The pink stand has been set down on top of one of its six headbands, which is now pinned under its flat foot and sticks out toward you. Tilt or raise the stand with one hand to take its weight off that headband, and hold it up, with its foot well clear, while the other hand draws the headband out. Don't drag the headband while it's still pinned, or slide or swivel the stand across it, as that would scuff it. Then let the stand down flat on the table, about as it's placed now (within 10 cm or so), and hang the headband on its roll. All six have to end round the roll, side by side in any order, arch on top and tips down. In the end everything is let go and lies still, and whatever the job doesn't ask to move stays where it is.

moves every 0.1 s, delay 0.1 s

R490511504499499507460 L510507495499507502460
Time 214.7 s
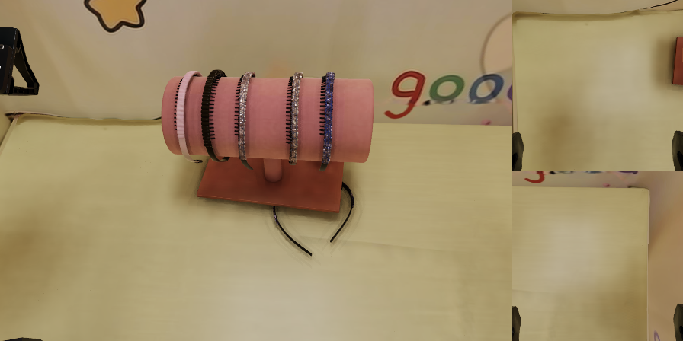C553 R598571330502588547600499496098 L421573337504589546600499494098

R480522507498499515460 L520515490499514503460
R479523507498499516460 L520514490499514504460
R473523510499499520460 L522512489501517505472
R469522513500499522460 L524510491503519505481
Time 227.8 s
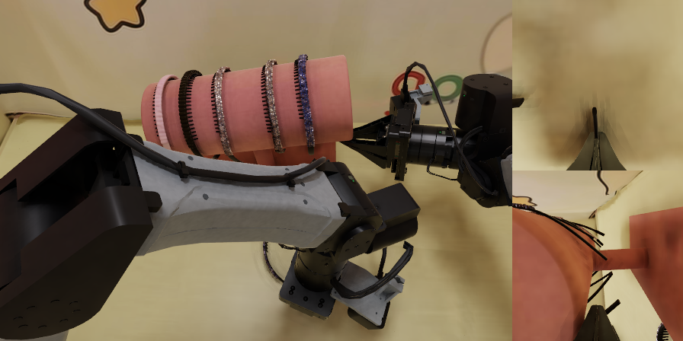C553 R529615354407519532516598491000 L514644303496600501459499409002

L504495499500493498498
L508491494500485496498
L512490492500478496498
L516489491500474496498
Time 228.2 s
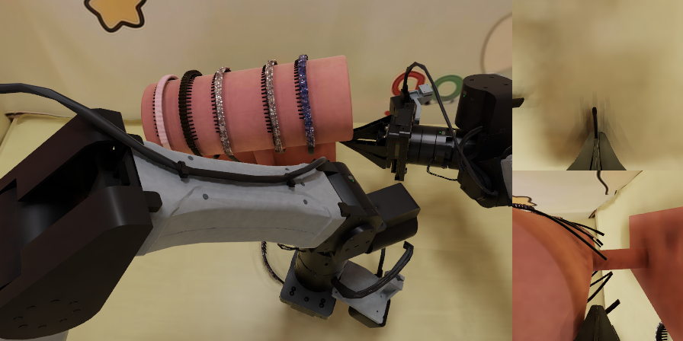C553 R529615354407519532517598491000 L514644303496600500465499406002

L519489492500471496498
L522488491501470495498
L524488492501470495498
L524487492502469495498
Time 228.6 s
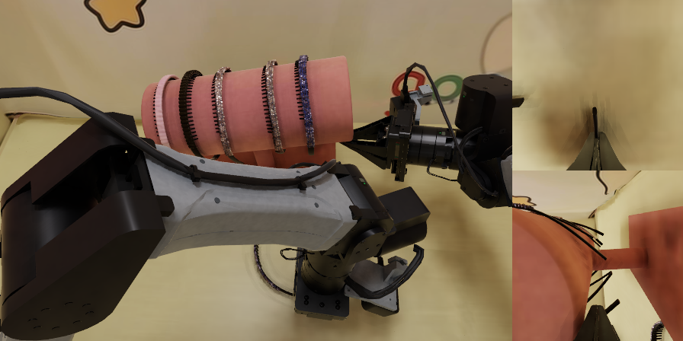C553 R529615353407519532517598491000 L516644301495600499490499401002

L524487495502469494498
L523488497502469494498
L522488501502469494498
L522488504503469495498
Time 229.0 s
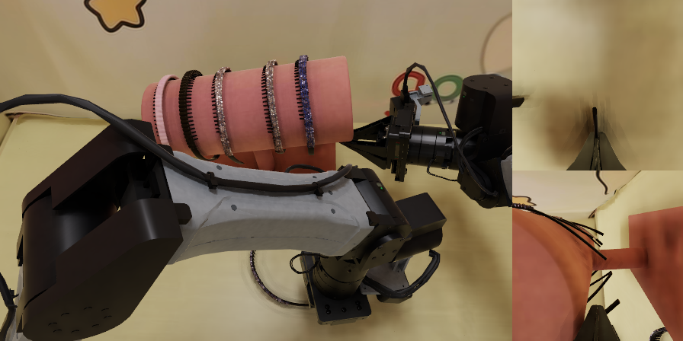C553 R529615353407519532517598491000 L520644300495600498518499402002

L521488505503469495498
L520489507503469495498
L519489508503469495498
L519489509503469495498
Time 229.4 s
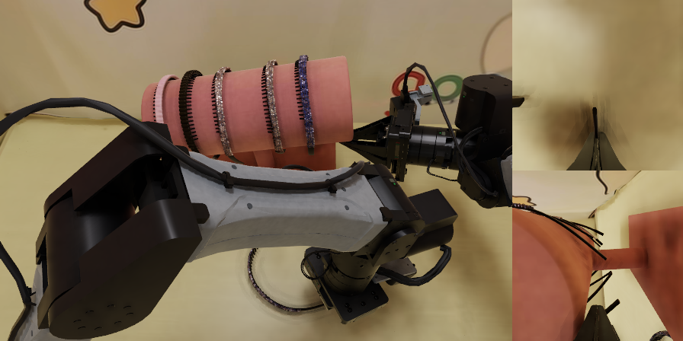C553 R529615353407519532517598491000 L523644301495600498544501410002

L519490509503469495498
L518491511503469495498
L515492513503470495498
L514493514504473495498
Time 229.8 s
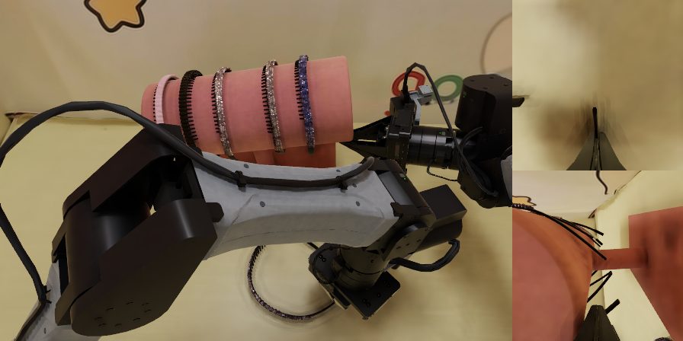C553 R529615353407519532517598491000 L525644302496600498567501426002

L512494514504477495498
L512496514504479496498
L511497516504480496498
L511498517505481496498
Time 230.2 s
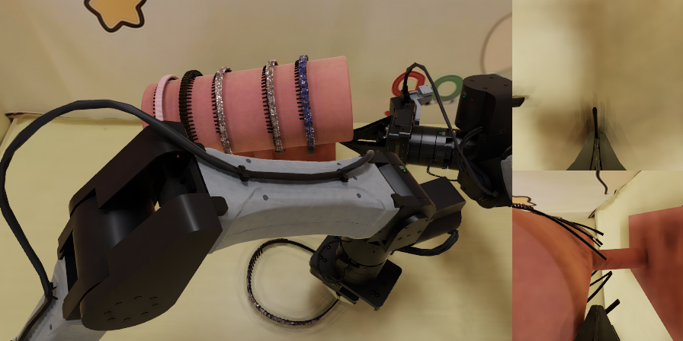C553 R529615353407519532517598491000 L526644304497600496581501441002

L510499515505484496498
L509499513505489496498
L509499512505493496498
L508499512505495497498
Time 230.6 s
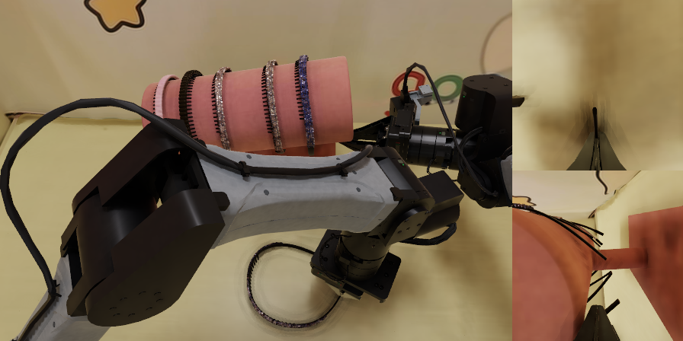C553 R529615353407519532517598491000 L526644305497600496587500451002

L508499511505496497498
L508499511505496497498
L507499510505497497498
L506499509505498498498
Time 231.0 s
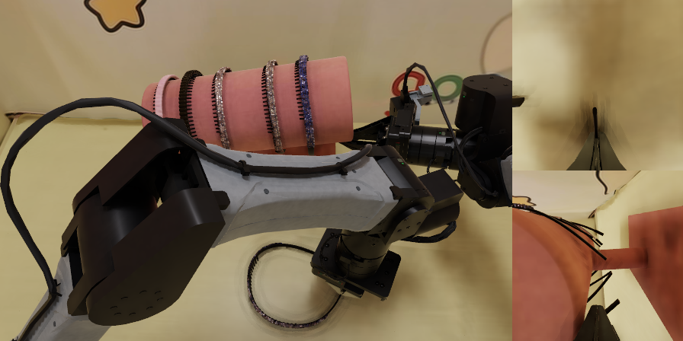C553 R529615353407519532517598491000 L527644306498600497588500453002

L505499507504499498498
L504499505503500498498
L504499503
L503499502
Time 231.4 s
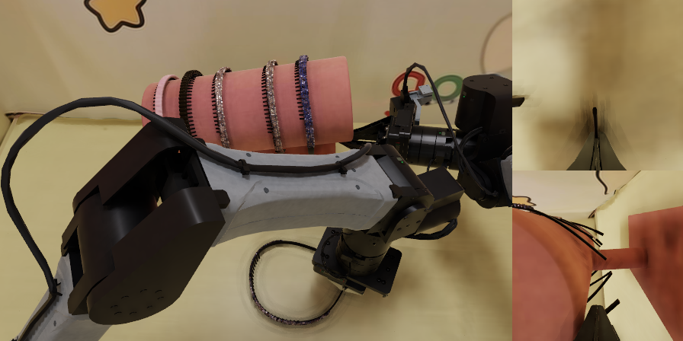C553 R529615353407519532517598491000 L528644307499600499589501455002

L502499501
hold
L500499498
L500499498
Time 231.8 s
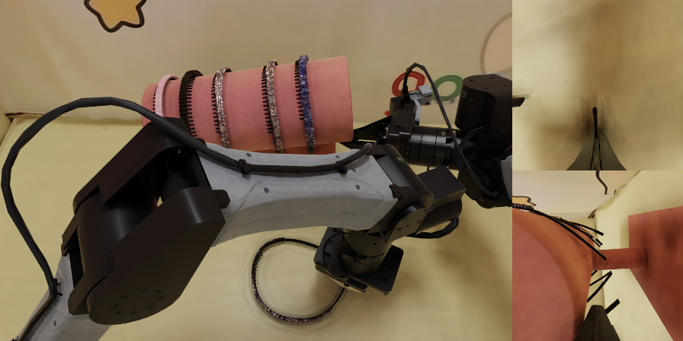C553 R529615353407519532517598490000 L528644308500600501589500455002

L500499498
L500499498
L500499498
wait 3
R502504500 L500499498499501500514
R504509500 L499499498499500500514
R505513499 L499488498499500500512
R505514499 L499476498
R505510499504499501500 L490464497500501499500
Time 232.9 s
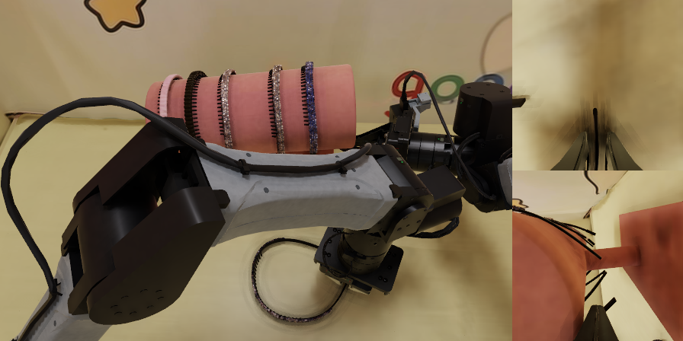C553 R530620353408521532517598487000 L528644308500600501589501455014

R504507500506499501500 L483453497502501498500
R502502500507498501500 L480454497503501497500
R502500500507498501500 L471454498505501496500
R502498500507497501500 L464460500507501496500
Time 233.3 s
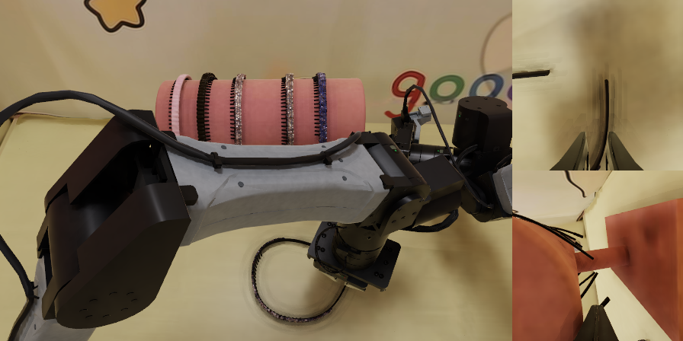C553 R531625353408521533517597485000 L524636307502600503589500454015

R502500500506497501500 L458464500508502496500
R501499500506498501500 L472469503507502495500
R501498499506498501500 L475469506508502493500
R500497499506498501500 L473471508509502492500
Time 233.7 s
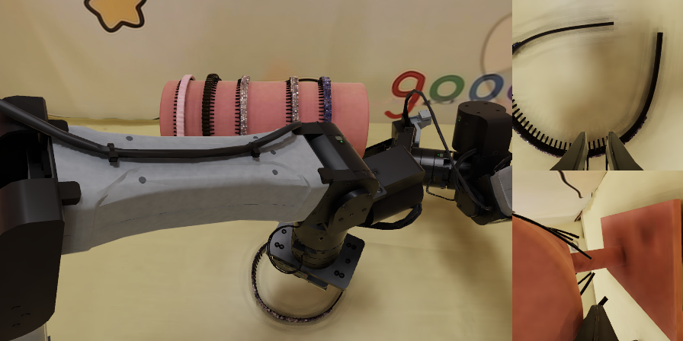C553 R532627353408521533517597485000 L513630306503600507588501453015

R500498500506498501500 L463472507509502493500
R501499500506498501500 L460469509510502493500
R501501500505498501500 L462470512511503492500
R501503500504498501500 L464474512510503493500
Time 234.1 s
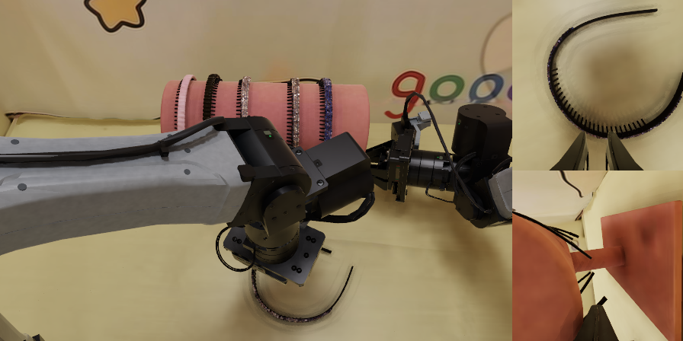C553 R532628353408520533517598487000 L500625307508599514588500453015

R507505496503499500500 L463477513510504493500
R514506493 L463479514510504493500
R518508490 L464480513510504494500
R516505485501502494500 L465480513510505494500
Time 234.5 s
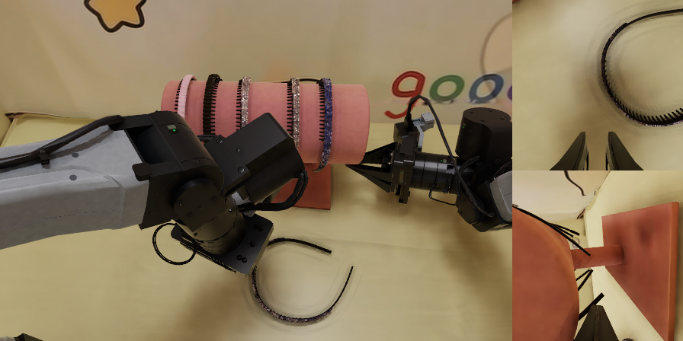C553 R534629352407518533516598490000 L487621311513597522588499453015

R512502479501503489500 L465481514511505494500
R510497477501504486500 L466482513510505494500
R509497480501506483500 L466482512510506494500
R507504480499507481500 L467482512509507493500
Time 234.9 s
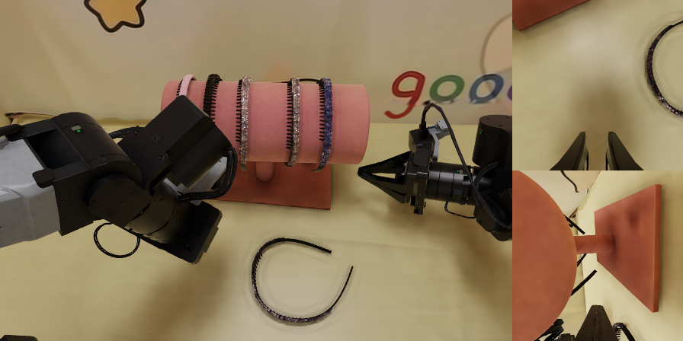C553 R538627346410524535523597493000 L473618315517594530588500453015

R507512480496508480500 L470483510509507493500
R505514478495508479500 L470483510509508493500
R506515477495509478500 L471483511510509493500
R507514478495509479500 L474484510509509493500
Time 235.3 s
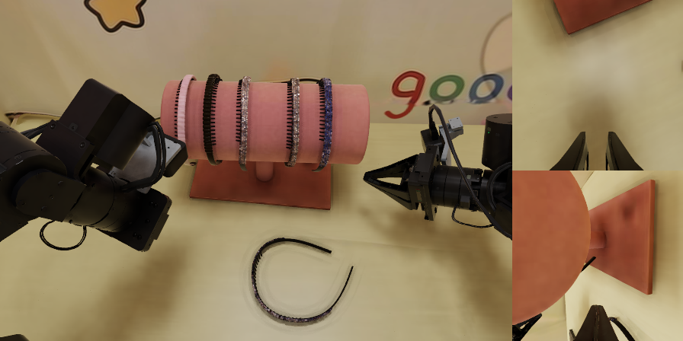C553 R539624341417537542538592494000 L460616320520591537588500453015

R507515477495510478500 L477483515511510492500
R508517477495511476500 L479482520512511492500
R508518479494510479500 L485483520512511492500
R509518478495512477500 L494482527514512492500
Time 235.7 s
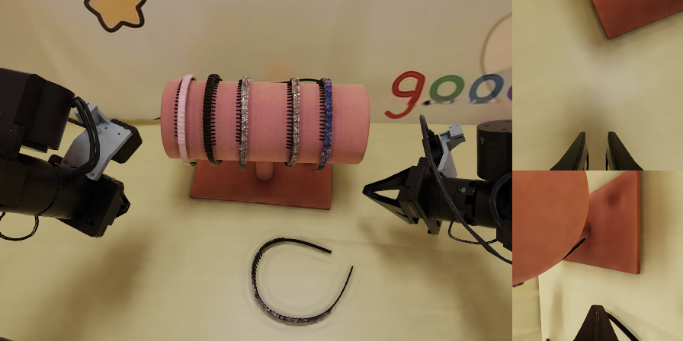C553 R537624335427550547553584492000 L447614325524587543589498454015

R509520477495513474500 L501483535515513491500
R509518480495511479500 L506484530513511492500
R512517481496513477500 L511483534515509492500
R513518481496516475500 L518479538516509492500
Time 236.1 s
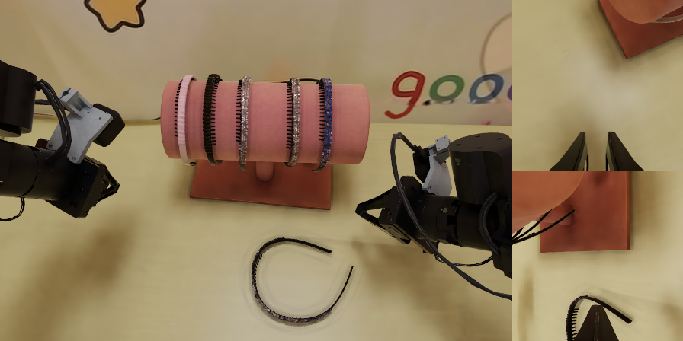C553 R534625328440562550567574489000 L444614333530583547586497450015

R508515476497516472500 L523480544516507492500
R508510478499517471500 L525481546515506492500
R511507484501520470500 L528476548517506492500
R513508485502521469500 L528472550518505491500
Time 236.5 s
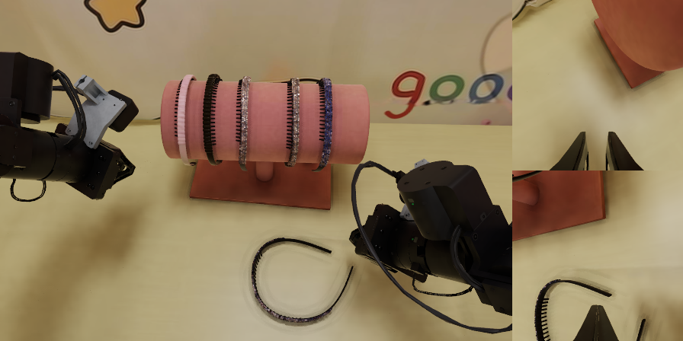C553 R530629318458575551581556484000 L448616343535579550584497445015

R515511484502521468500 L527469551518504491500
R518510485503520469500 L526467548518503491500
R521505491504518475500 L522468539516503491500
R521502492505517476500 L517468527513503493500
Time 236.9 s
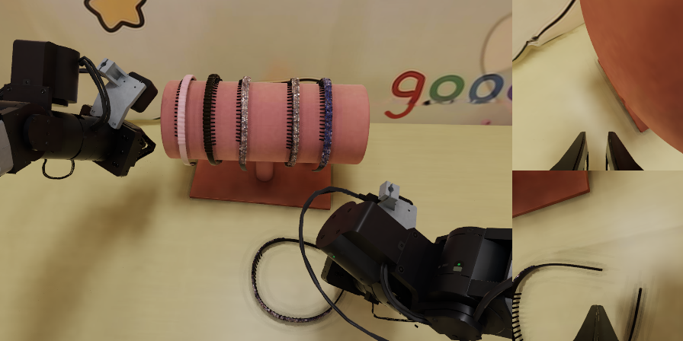C553 R526632312483582554590535475000 L453617354539573556583498444015

R520501491505515476500 L513469518511503494500
R515500489505513477500 L511470513509503495500
R518498493504510482500 L511473510508503495500
R521496495504509483500 L511475508507503495500
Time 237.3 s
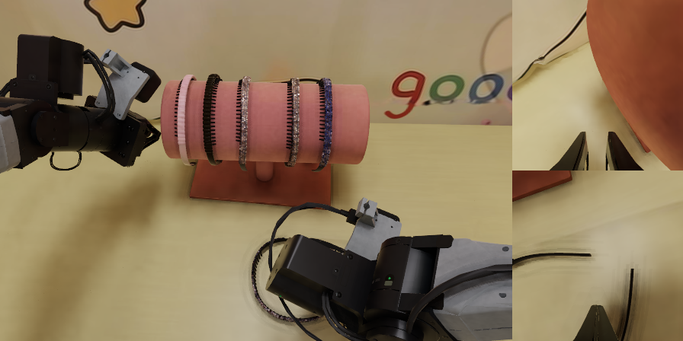C553 R524634308502583556592521466000 L454616358540570559583499444015

R520495496505508483500 L511475508507503495500
R516496495505507483500 L509478507506503496500
R515496494504506483500 L505484504505502497500
R517495494504506483500 L502491501503501499500
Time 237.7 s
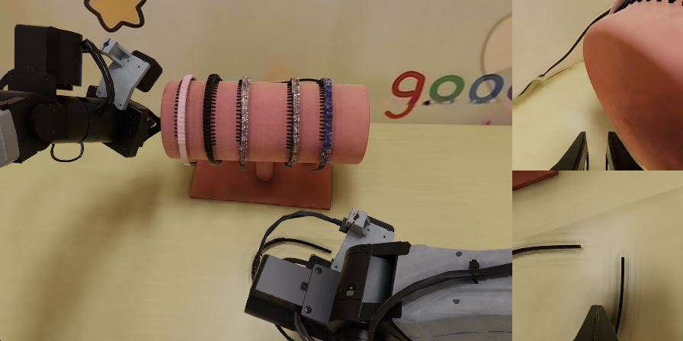C553 R524636305512582556591513461000 L457611360544566561581499442015

R516493495504505483500 L501496499
R517493497505504485500 L500497499
R519492500505503487500
R520491502505502488500
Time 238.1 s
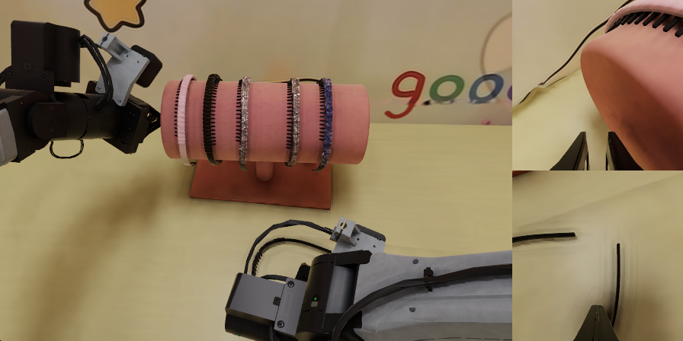C553 R523636303519581555590507458000 L457609360545564562581499441015

R518491503504501489500 L498501500
R516491503504500490500 L499502500
R516491503504500490500 L499501500
R514492502503500491500
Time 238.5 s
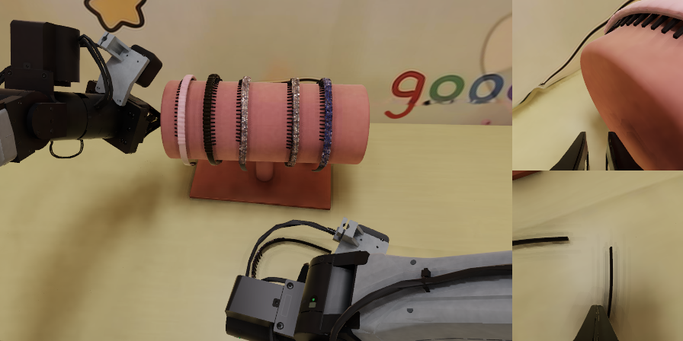C553 R524636303522580556590506457000 L457609360545564562581499441015

R512494501502500492500
R509497500501500494500
R507499499500500496500
R504500499
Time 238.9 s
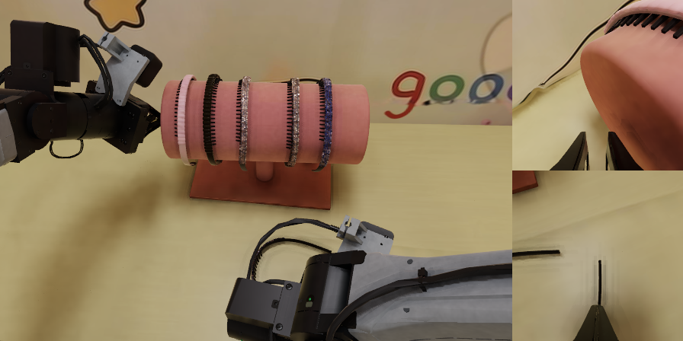C553 R527634304527577558590501457000 L457609360545564562581499441015

hold
hold
hold
hold
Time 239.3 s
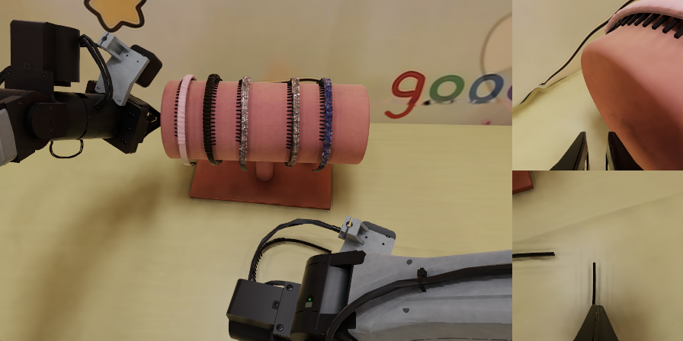C553 R528634304528577558590500457000 L457609360545564562581500441015

R501507504500501501526
R502512508500502501526
R502514509500503501518
R503515509
R503514508
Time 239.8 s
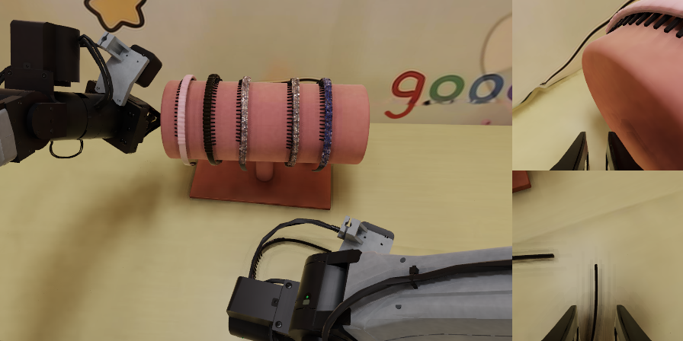C553 R528636305529577557589500455025 L457609360545564562581500442015

R503513507
R502511506
R501511506
R502511505
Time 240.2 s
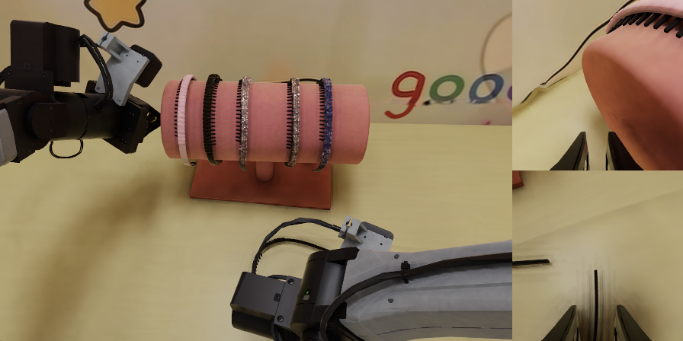C553 R528639307529577557589501454025 L457609360545564562581500442015

R503513505
R503511505
R502508505
R501505504
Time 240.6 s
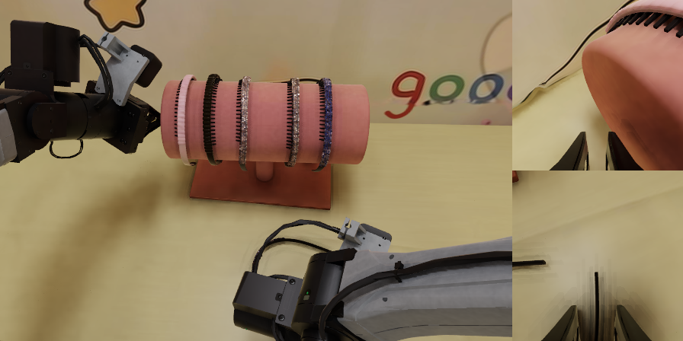C553 R529641307529577557589501454025 L457609360545564562581500442015

R502504503
R503504502
R503504502
R502503502
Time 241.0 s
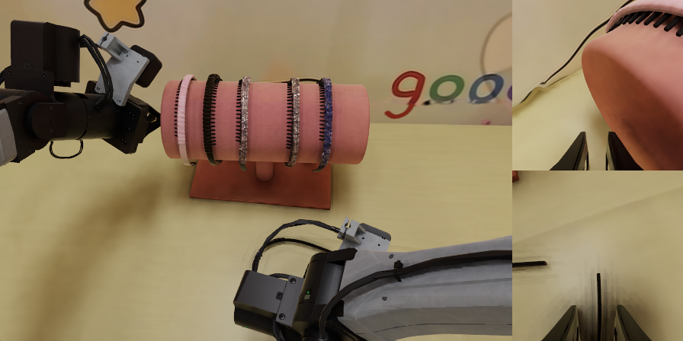C553 R529642308528577557589501455025 L457609360545564562581500442015

R500501502
hold
hold
hold
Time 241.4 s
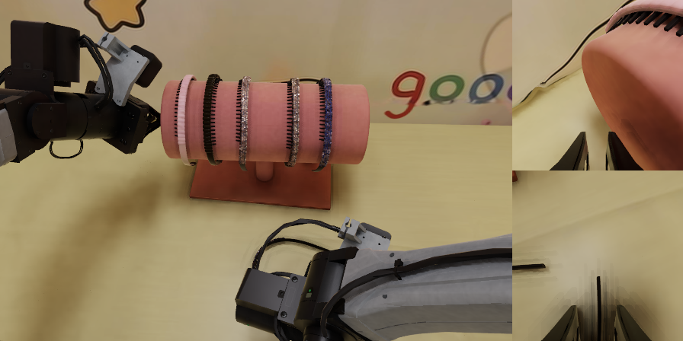C553 R529642308528577557589501455025 L457609360545564562581500442015

hold
R501501500500501499474 L500500500500500500485
R501500500500501499474 L500500500500500500485
R501500500500501500491 L500500500500500500495
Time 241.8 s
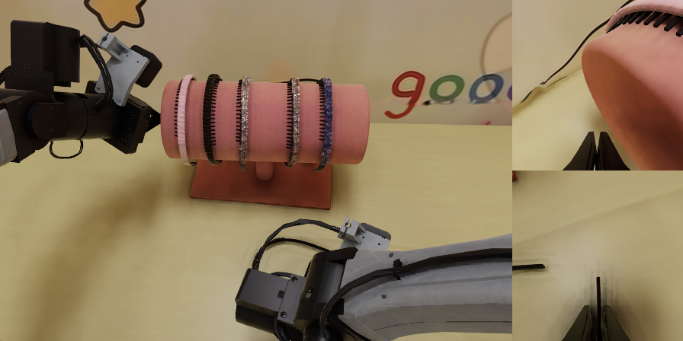C553 R529642308528577557589501455005 L457609360545564562581500442002

hold
hold
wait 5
R504486500499500502499
R508472500499501504499
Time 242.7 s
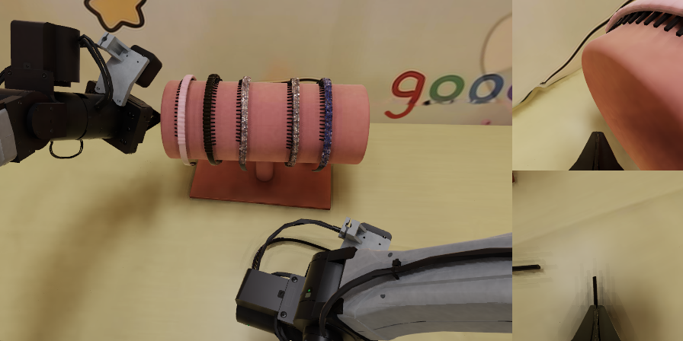C553 R529642308529577557589500454001 L457609360545564562581500442000

R521467501497502509499
R530469501496502514499
R535478499495501515499
R534485498494500516499
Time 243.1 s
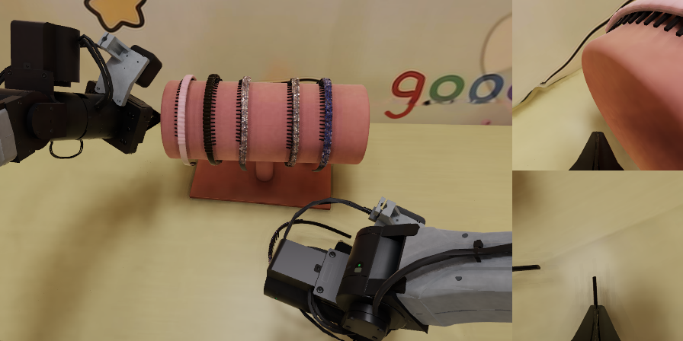C553 R538633310526579555586507449001 L457609360545564562581500442000

R529488499494499518499
R524488501495498518499
R522487504495497520499
R521486506495497522499
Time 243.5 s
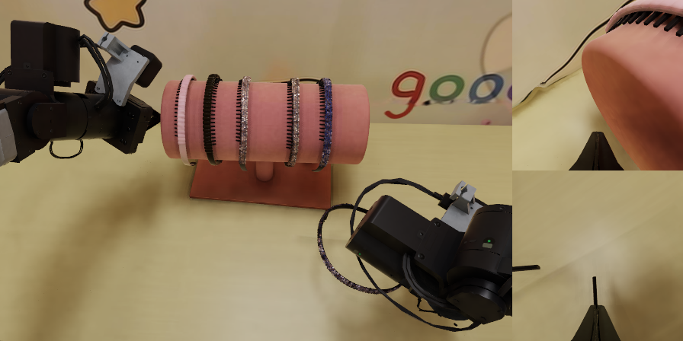C553 R553629310517585550581517443001 L457609360545564562581500442000

R515489506496495519499
R510488511496494521499
R507489517496493523499
R505488529496495526499
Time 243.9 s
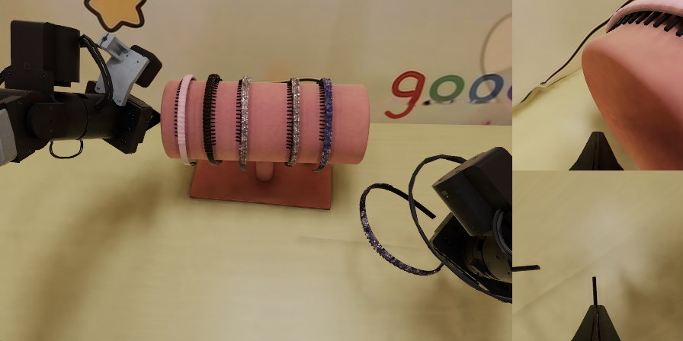C553 R565625313506590544572527436001 L457609360545564562581500442000

R495483539499493529499
R480479550503491529499
R473477557506491528499
R471478552508492524499
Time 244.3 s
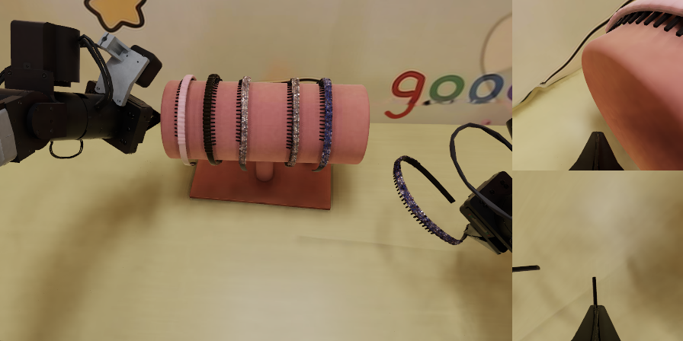C553 R571626321489593534560533427001 L457609360545564562581500442000

R472478553508494523499
R475478552508496522499
R478478552508497521499
R480479541509497517499
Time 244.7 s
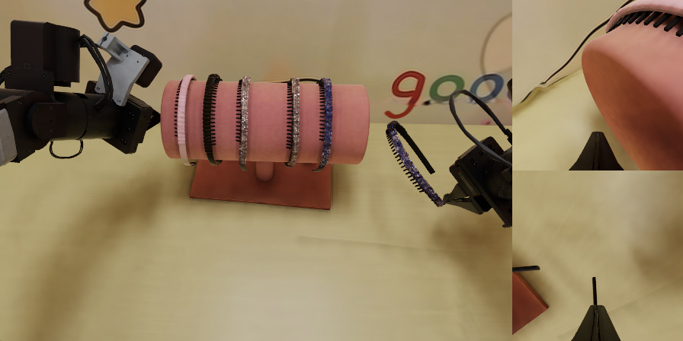C553 R567625334473591531554541426001 L457609360545564562581500442000

R481480535509498515499
R481481531508498514499
R483482532508499513499
R484482530508499512499
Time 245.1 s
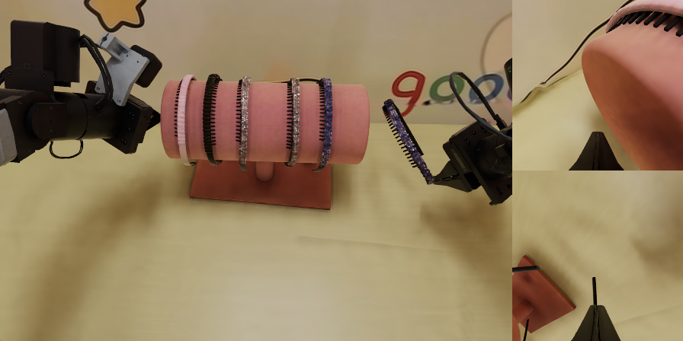C553 R564624341464588531548546425001 L457609360545564562581500442000

R485482527508499511499
R486481525509498510499
R487482524509498509499
R488483524508498509499
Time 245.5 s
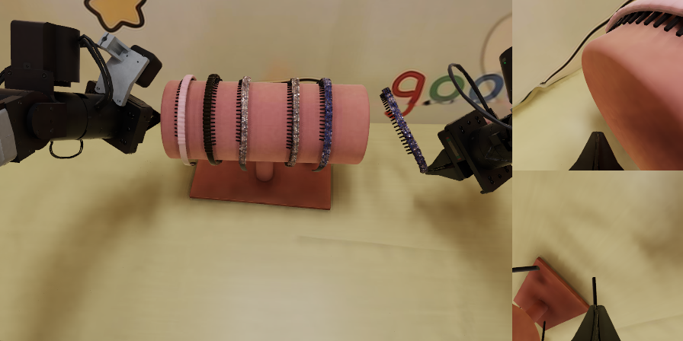C553 R562624345459586531544548424001 L457609360545564562581500442000

R488483524508498509499
R489483521509498508499
R490483517509498507499
R490483515509498506499
